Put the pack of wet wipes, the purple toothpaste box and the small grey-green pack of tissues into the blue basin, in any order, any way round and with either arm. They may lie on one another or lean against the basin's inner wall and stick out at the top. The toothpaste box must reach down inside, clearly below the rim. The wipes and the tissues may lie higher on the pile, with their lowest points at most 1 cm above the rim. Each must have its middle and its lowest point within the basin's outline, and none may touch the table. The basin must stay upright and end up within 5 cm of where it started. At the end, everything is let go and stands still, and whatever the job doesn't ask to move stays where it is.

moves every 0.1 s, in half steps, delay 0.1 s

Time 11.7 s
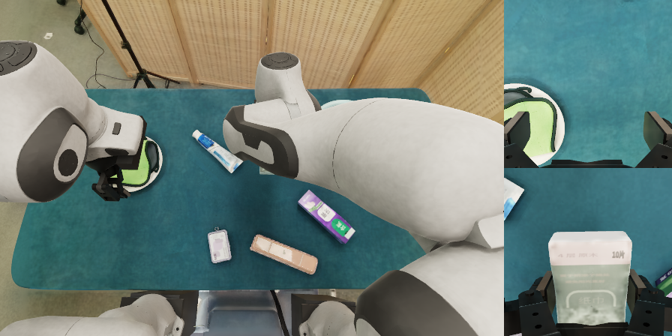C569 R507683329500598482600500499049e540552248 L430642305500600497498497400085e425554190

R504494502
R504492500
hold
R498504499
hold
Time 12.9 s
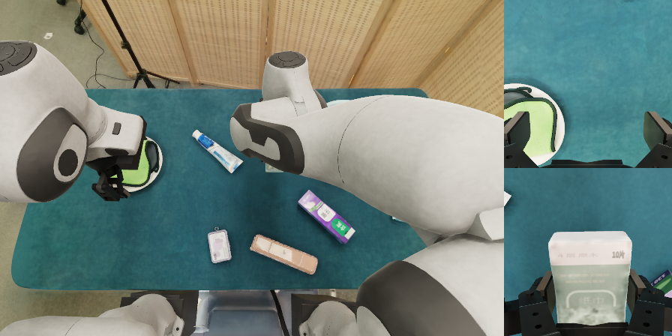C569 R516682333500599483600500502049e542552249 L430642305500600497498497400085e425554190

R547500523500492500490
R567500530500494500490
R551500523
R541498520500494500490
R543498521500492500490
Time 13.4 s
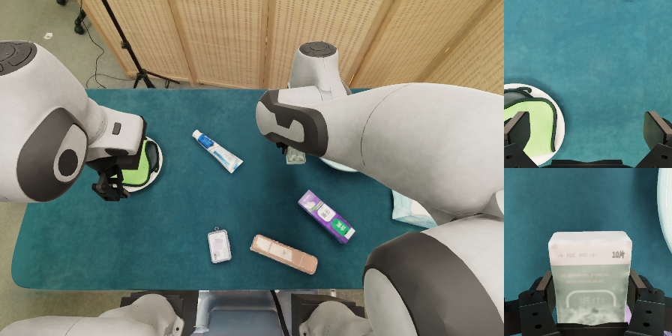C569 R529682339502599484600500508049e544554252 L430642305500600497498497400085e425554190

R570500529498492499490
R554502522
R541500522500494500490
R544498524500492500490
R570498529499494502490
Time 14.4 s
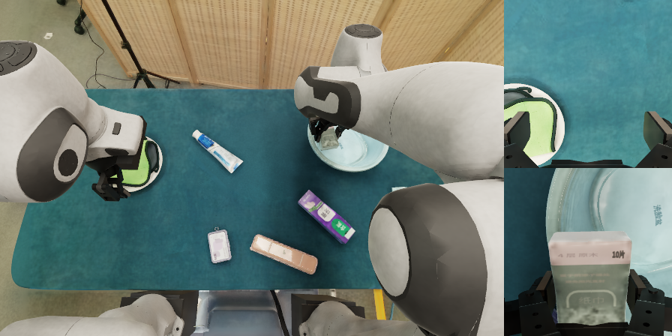C569 R557682351503599484598500519049e548557260 L430642305500600497498497400085e425554190

R540510519498494499490
R541514522498492499490
R567518530500490500490
R550512520499494502490
R523530511
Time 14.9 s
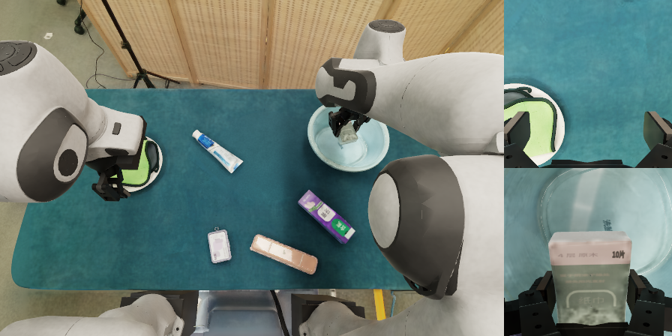C569 R570686357504599483597500525049e551562268 L430642305500600497498497400085e425554190

R508552511
R523574513
R522548510
R506530505
R493526501
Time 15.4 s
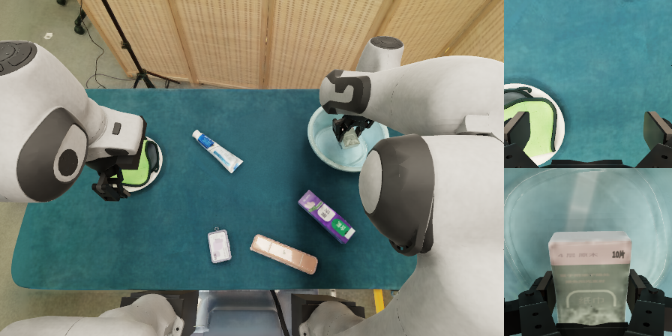C569 R573698359504598483597500525049e552568275 L430642305500600497498497400085e425554190

R496542498
R502544501
R501526503
R498516504
R499514502
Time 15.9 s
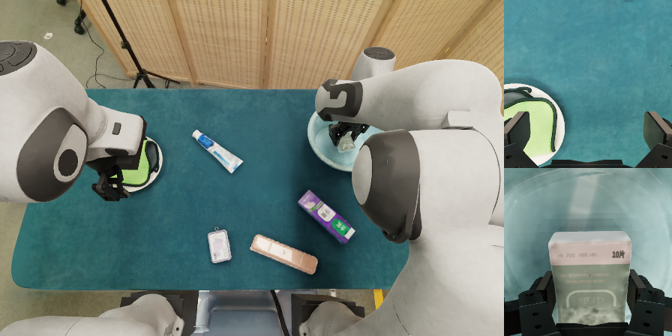C569 R573706358505598483597500525049e552571278 L430642305500600497498497400085e425554190

R499516502
R501514503
R501512503
R500514500
R500512500
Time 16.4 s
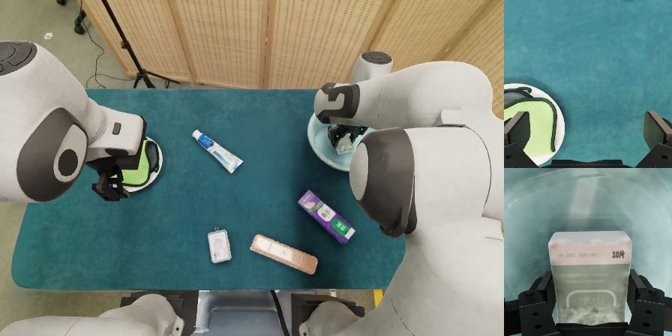C569 R573710359505598483597500525049e552572279 L430642305500600497498497400085e425554190

R499506502
hold
hold
hold
hold
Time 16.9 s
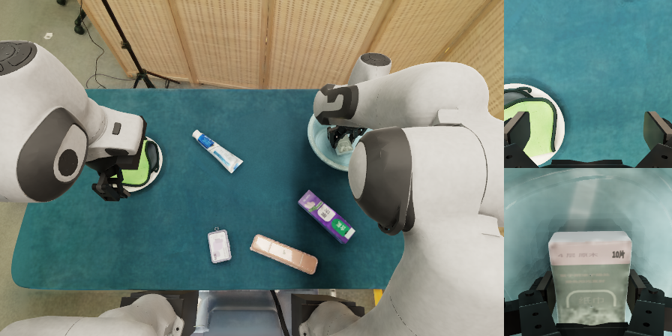C569 R573710359505598483597500525049e552573280 L430642305500600497498497400085e425554190

R500498500500498500523
R500496500500498500523
R500494500500500500523
R500494500500500500516
R501462498500500500507
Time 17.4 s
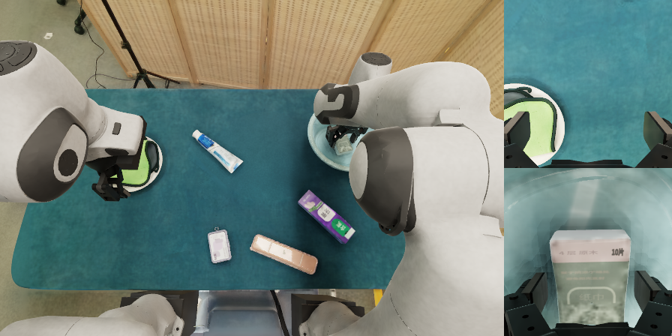C569 R573709359504599483597500525072e552570277 L430642305500600497498497400085e425554190

R501432498
R496396485
R493388474
R484394459
R482396456
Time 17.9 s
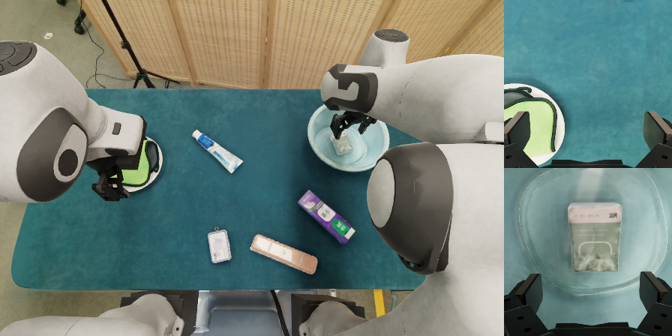C569 R571686355504599484597501526072e552562268 L430642305500600497498497400085e425554190

R489440468
R499484488
R505518503
R503512504
R499494502
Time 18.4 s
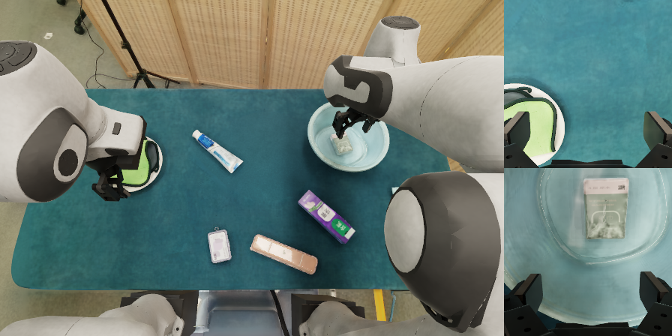C569 R570679352504599483597500525072e552557260 L430642305500600497498497400085e425554190

R501494498
R501504498
R503506499
hold
hold
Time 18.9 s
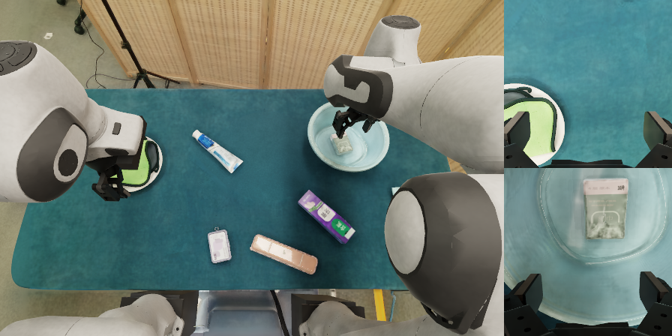C569 R570679351504599483597500526072e552556258 L430642305500600497498497400085e425554190

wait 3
R492502489498496499500e498498495
R472510462496488498500e496490480
R444520422492478498500e493478459
R426530386491468496500e492470438
R426534364490462493500e492470425
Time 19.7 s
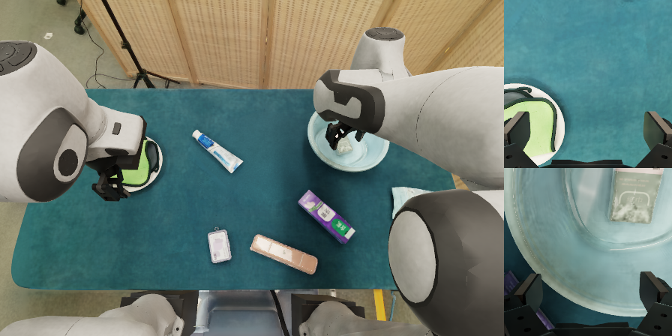C569 R558683333511597478590501544072e550553250 L430642305500600497498497400085e425554190

R435534355492458494500e492472420
R448532355492458494500e494476420
R465530370493462492500e497482428
R481524397495472493500e497488445
R491516440497484496500e498494468
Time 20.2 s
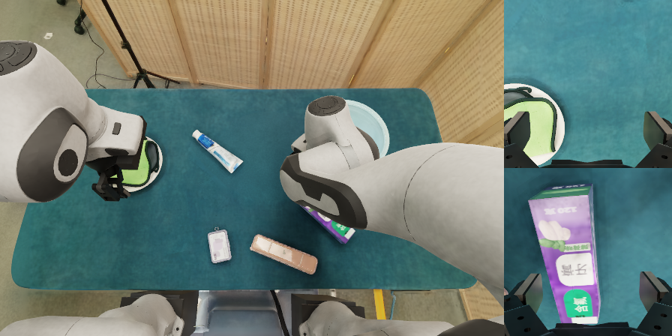C569 R548690301524594476571500571072e549548235 L430642305500600497498497400085e425554190

R500504482500494500500e500498487
hold
R500500504
hold
hold
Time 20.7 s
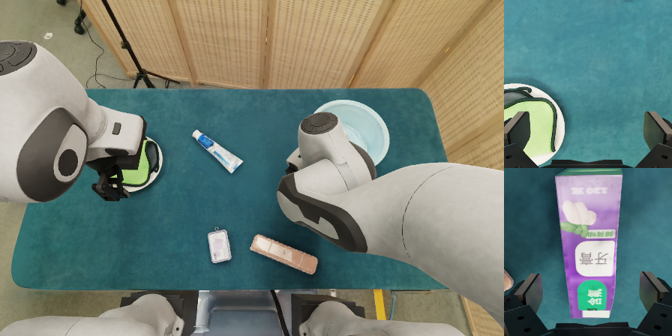C569 R548691300524594476569500572072e549548234 L430642305500600497498497400085e425554190

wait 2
R507524495
R512548488
R519570483
R519570485
R516550490
R510530494
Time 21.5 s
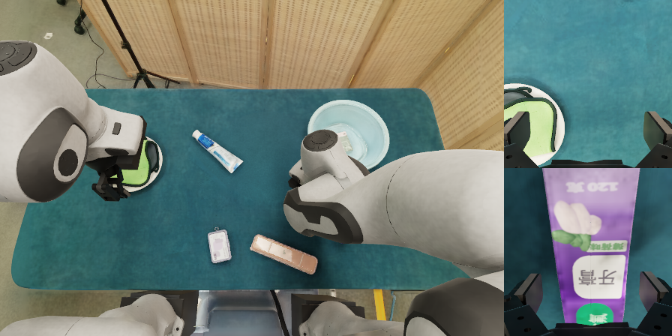C569 R551706296524594476570501572072e548550244 L430642305500600497498497400085e425554190

R506518496
R505512498501500498460
R505512498501500498460
R504504500500500500460
R502500501500500500460
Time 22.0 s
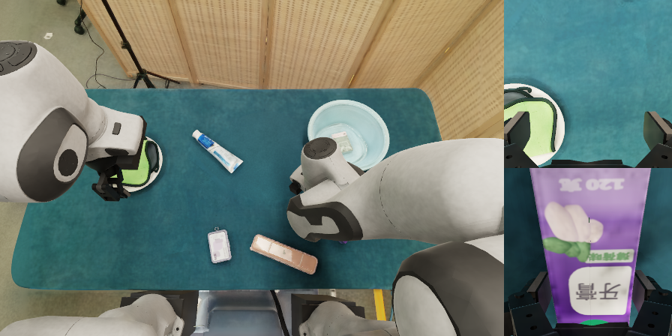C569 R552708295525594476570500572048e548551247 L430642305500600497498497400085e425554190

R502500501500500500460
R501500498500500500460
R501470498500500500460
R501438498500500500460
R502400505
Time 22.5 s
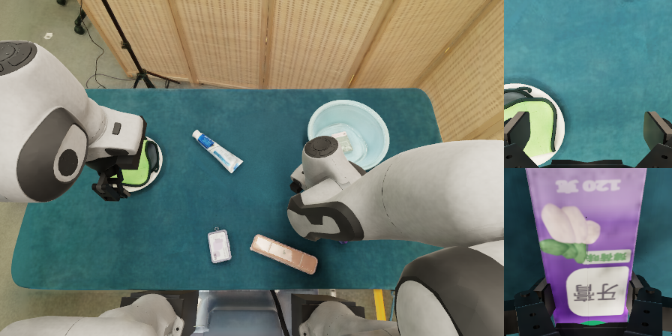C569 R552703296524594476570500572046e549550242 L430642305500600497498497400085e425554190

R503388512
R508392524
R512398535
R507442521
R503484504
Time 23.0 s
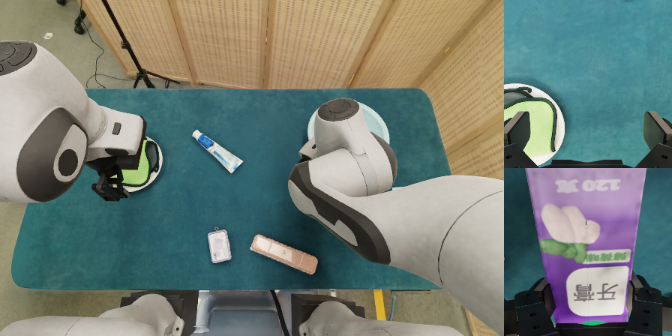C569 R554678302524594476570500572046e551546223 L430642305500600497498497400085e425554190

R499510493
R498504499
R501494503
R501496498
hold
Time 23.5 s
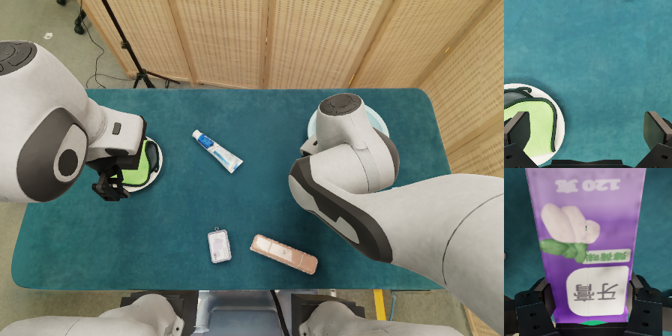C569 R554679302524594476570500572046e551546224 L430642305500600497498497400085e425554190

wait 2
R511498528500496500490
R520498556500492500490
R516500550500494500490
R515504547499494502490
R515500552500492500490
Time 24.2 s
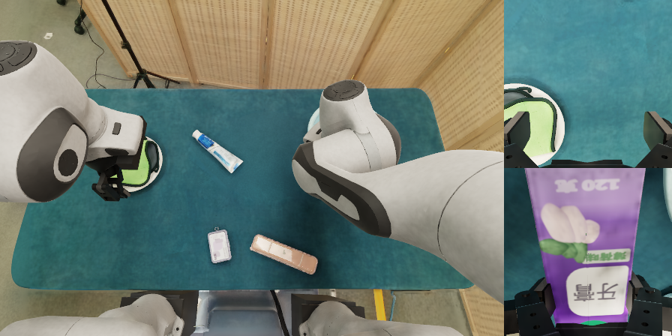C569 R558678312526594478565500576046e551547232 L430642305500600497498497400085e425554190

R523496571500492500490
R527502573498492499490
R522502569499492502490
R521500566500492500490
R522502569500492500490
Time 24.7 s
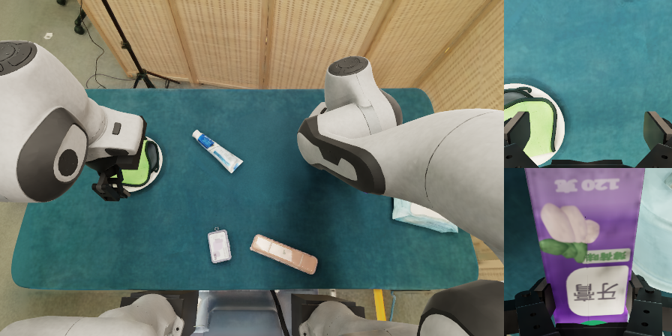C569 R563678328527594480560499580046e551550243 L430642305500600497498497400085e425554190

R522504569498490499490
R522502569497492501490
R525500568497492501490
R522500569499492502490
R521502568500492500490
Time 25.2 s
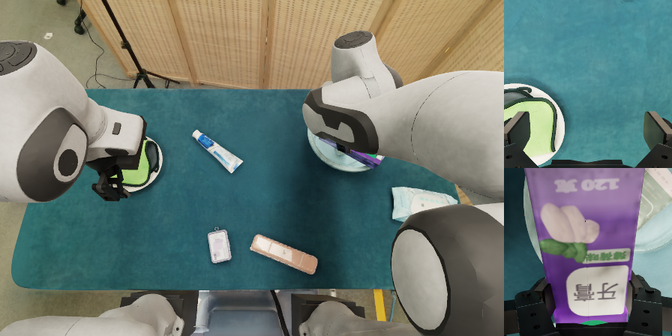C569 R569678345529594482554500584046e551555256 L430642305500600497498497400085e425554190

R519522562500492500490
R519540558497492501490
R517546548497494501490
R510546529
R501540512
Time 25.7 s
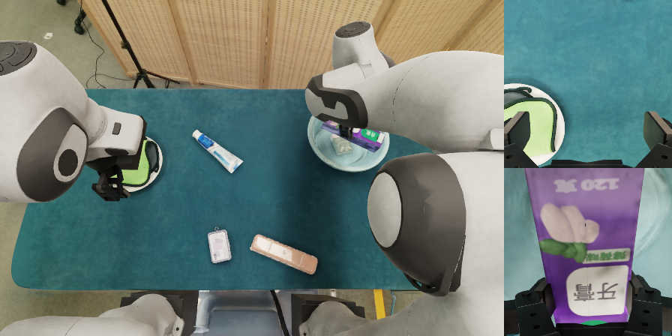C569 R573687358530594483549501587046e551562268 L430642305500600497498497400085e425554190

R498540499
R499536502
R501526503
R501520503
R501518503
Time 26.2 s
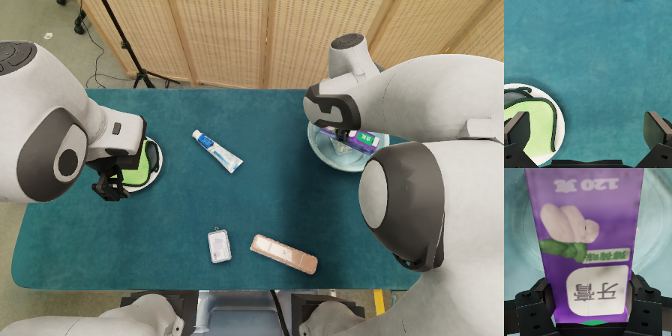C569 R573694358530594483549501587046e551565272 L430642305500600497498497400085e425554190

R501514503
R501514503
R501514503
R501518503
R501516503
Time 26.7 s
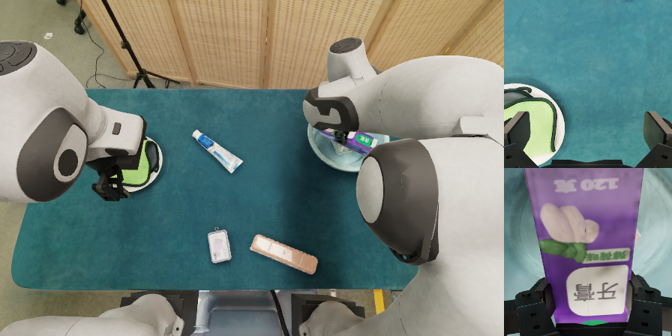C569 R573697358530594483549501587046e551566273 L430642305500600497498497400085e425554190

R501508503
hold
hold
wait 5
R499500502502500501527
R497498501502498501527
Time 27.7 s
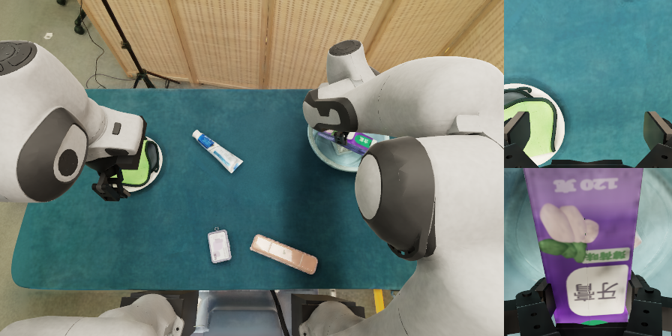C569 R573698359530594483549500587045e551567274 L430642305500600497498497400085e425554190

R498496499500500500527
R499494497500500500526
R501474498500500500517
R502454496500500500509
R510434489
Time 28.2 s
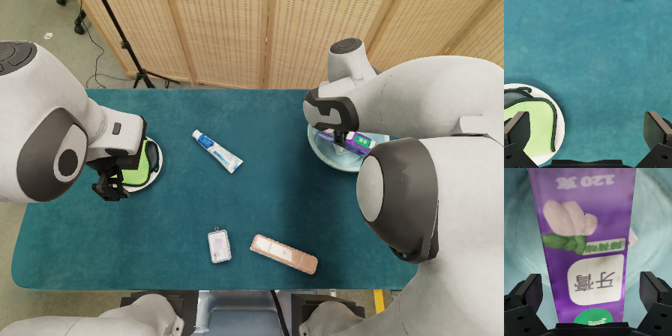C569 R574693359530594484548500588072e551565271 L430642305500600497498497400085e425554190

R518428482
R530436475
R537442469
R523470480
R504492491
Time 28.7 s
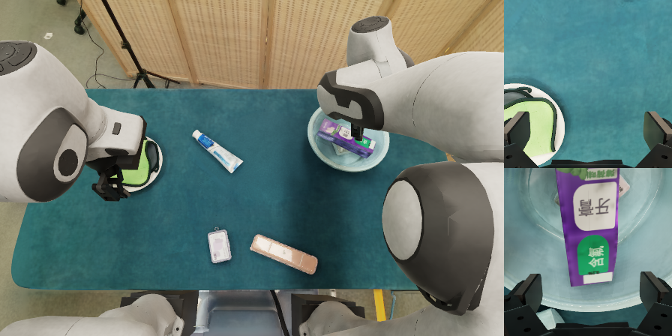C569 R581677354530594484549500587072e553559263 L430642305500600497498497400085e425554190

R494508499
R496504500
hold
hold
hold
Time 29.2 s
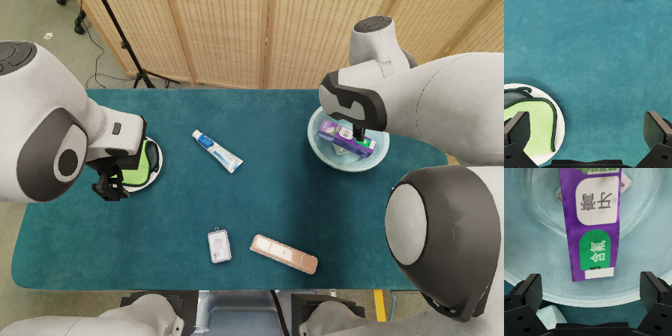C569 R580678354530594484548500587072e553558262 L430642305500600497498497400085e425554190

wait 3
R508502497497502501500e503502504
R533508492496512503500e513506511
R566516483492524507500e526514519
R598524472489534513500e542522527
R615528460485542517500e558528532
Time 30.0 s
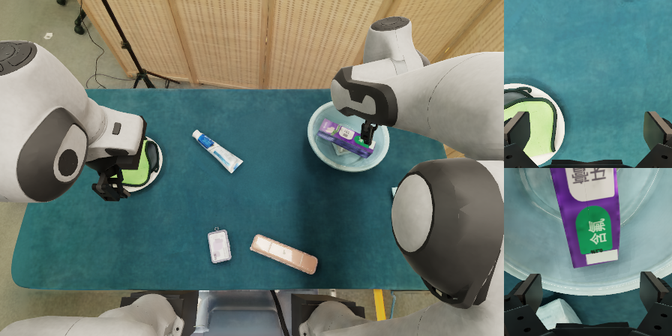C569 R595682348519594472565509575072e561561265 L430642305500600497498497400085e425554190

R625530449485548522500e570532529
R628532437485552526500e585538526
R628534429489556532500e597544516
R623534420491558538500e607548505
R618530417496560540500e613552492
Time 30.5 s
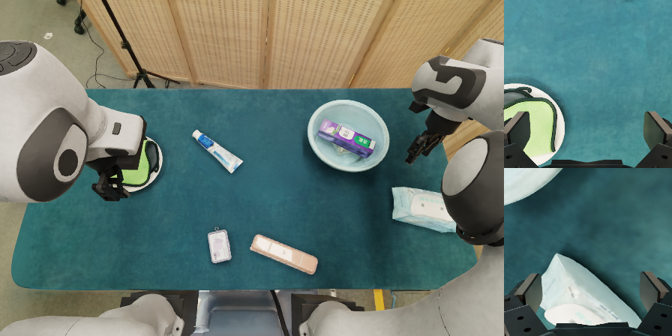C569 R625689330481591462587534536072e580570267 L430642305500600497498497400085e425554190

R612526416501558540500e613554477
R602520418507556541500e610554462
R592514420511552541500e604554450
R586508424516548536500e592552442
R578504431518544531500e581548439
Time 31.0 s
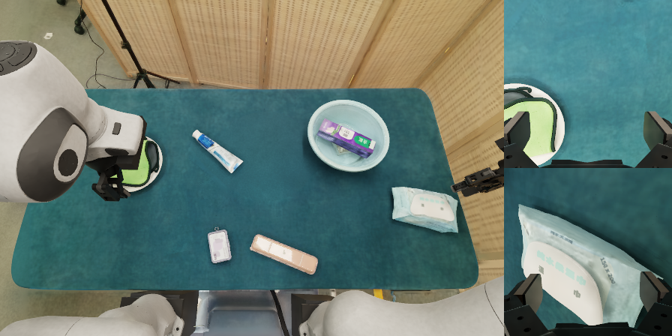C569 R654694305434575494575566493072e607583257 L430642305500600497498497400085e425554190

R565498440518536527500e565542440
R550498451516528521500e551538449
R539498465511520514500e536530462
R522498482507512508500e519518478
R507498499e508508493
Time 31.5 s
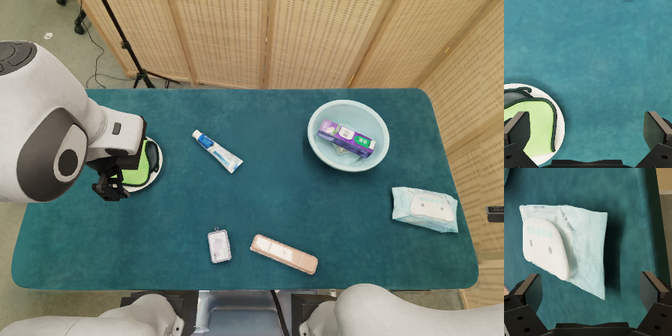C569 R664694294425565516563576487072e618590247 L430642305500600497498497400085e425554190

R500500504
hold
hold
hold
hold
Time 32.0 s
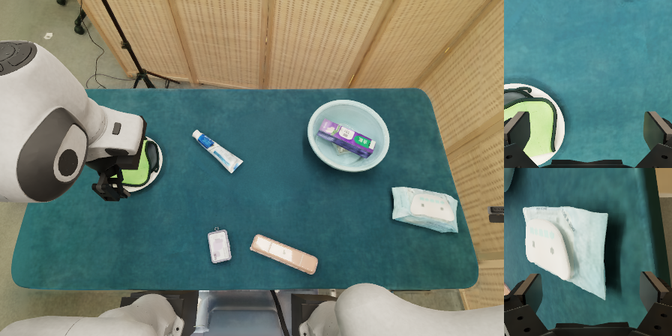C569 R664694294425564516563577487072e619590246 L430642305500600497498497400085e425554190

hold
hold
hold
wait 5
R482518505500500500466
R464538509500498500466
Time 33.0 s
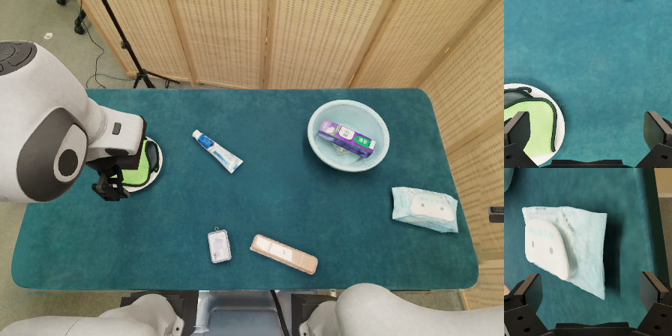C569 R664694294425564516563577487069e618590246 L430642305500600497498497400085e425554190

R449554513500498500469
R448552515500498500478
R462536510501500498488
R476520504
R485510504
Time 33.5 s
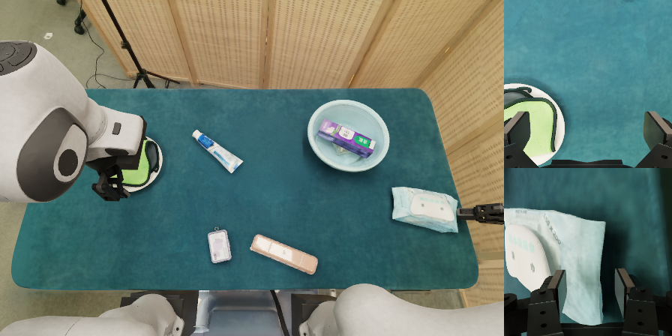C569 R653706297425564515563577488038e617590249 L430642305500600497498497400085e425554190

R490506502
R492508503
R495502502500500500462
R497498501500500500462
R497498501501500498466
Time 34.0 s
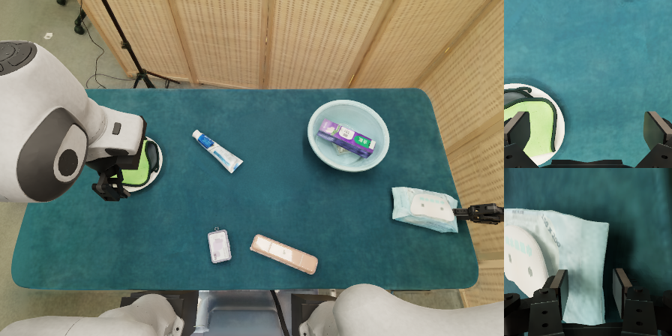C569 R651706298424564515563577488021e617589249 L430642305500600497498497400085e425554190

R498504499501502498475
R496502500500500500484
R497504501500500500493
R498504499498500499494
R500504500499500497495
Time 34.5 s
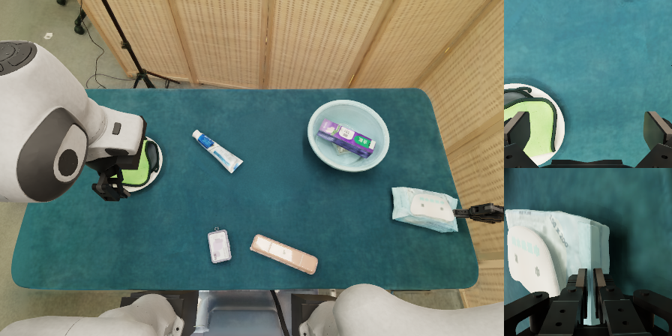C569 R651705298424563515562577488005e614586248 L430642305500600497498497400085e425554190

R498470499498500486495
R496438500495500473495
R476402504493500468495
R462392504492500470495
R459406502494500471495
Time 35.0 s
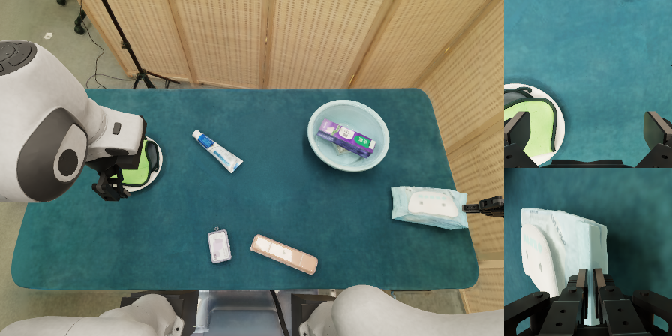C569 R648688299439578512577563485005e601570245 L430642305500600497498497400085e425554190

R460410501494500471495
R446412505494502471495
R433416510495502469495
R448416506495500469495
R473408500494500471495
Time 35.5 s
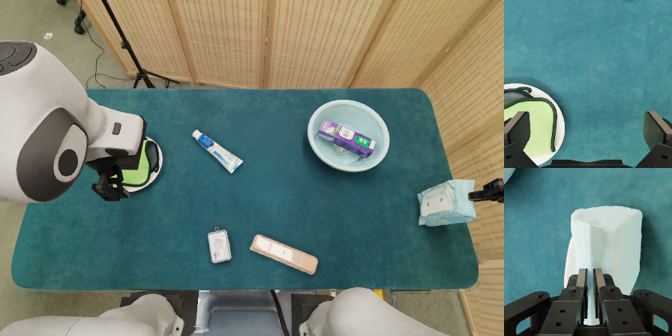C569 R635664301465593507592536482005e572551234 L430642305500600497498497400085e425554190

R495392497494502471495
R493388497494500471495
R465392503497500483495
R447398508
R468444502
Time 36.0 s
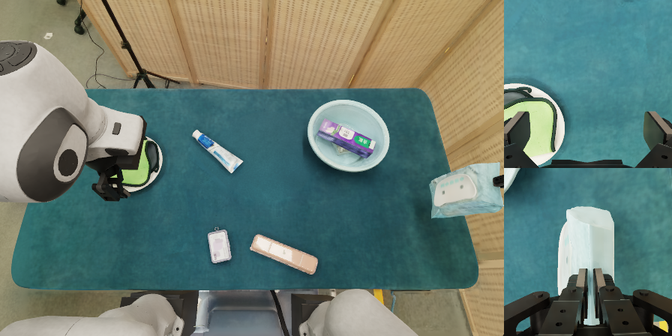C569 R629637302480598504596520481005e556547225 L430642305500600497498497400085e425554190

R492482503
R502510501
R502504501
R500494500
R498494499
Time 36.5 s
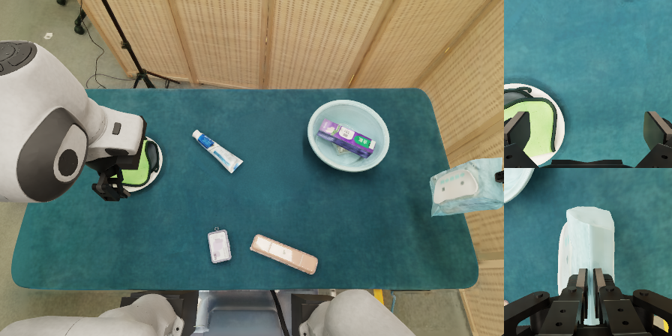C569 R629636302480598504596520481005e553546223 L430642305500600497498497400085e425554190

hold
hold
hold
hold
hold
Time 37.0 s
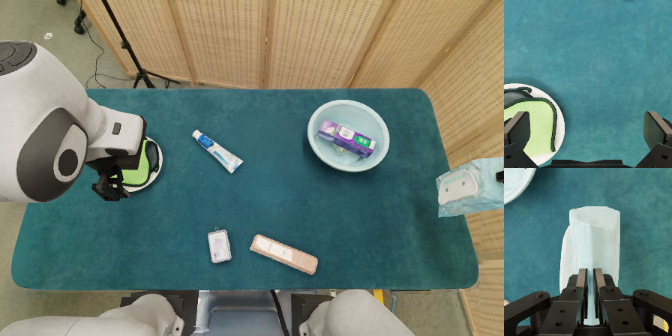C569 R629637302480598505596521481005e553546223 L430642305500600497498497400085e425554190

hold
hold
R496498505500496500495
R490498506500494500495
R480496513501490498495
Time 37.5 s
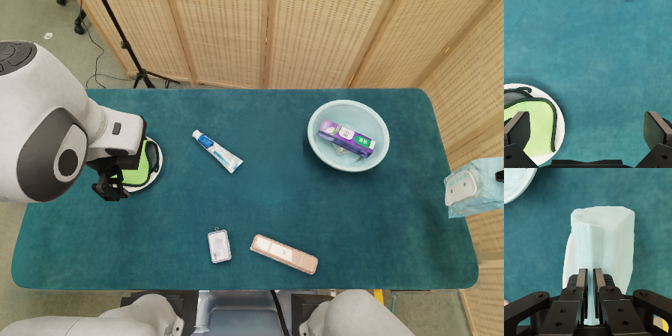C569 R627636303480598504597521485005e552546222 L430642305500600497498497400085e425554190

R475496515502484496495
R465494521503480495495
R460496523503476495495
R456498527503474495495
R455498529503474493495
